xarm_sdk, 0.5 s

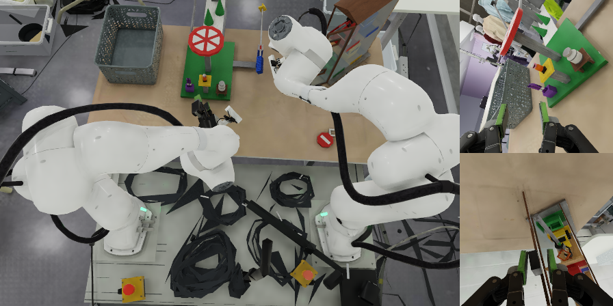R 500 -252 193, 30 -45 -84, 94 28 19, 25. L 354 127 153, 95 26 -19, -4 -50 -87, 42. Camera -239 24 1178, 37 0 -93, 3 -100 1
right.set_servo_cartesian([499.9, -252.0, 193.4, 167.6, 30.4, 100.2])
right.set_gripper_position(259)
left.set_servo_cartesian([353.5, 127.2, 153.1, -102.3, -27.6, -69.2])
left.set_gripper_position(441)

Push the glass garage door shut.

right.set_servo_cartesian([579.3, -247.2, 193.1, 164.5, 28.1, 71.1])
right.set_gripper_position(256)
left.set_servo_cartesian([353.3, 126.6, 153.2, -102.3, -27.7, -69.2])
left.set_gripper_position(446)
